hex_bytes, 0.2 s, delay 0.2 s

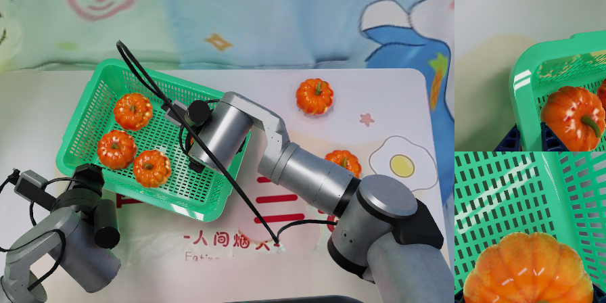R -38 986 292, -19 95 26, 55 -12 83, 87. L -288 921 197, -29 77 56, 48 -40 79, 18. Camera 1023, 0 97 26, 100 0 0

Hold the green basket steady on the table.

8057FD7FB8008008004C6800800800800800800EF2
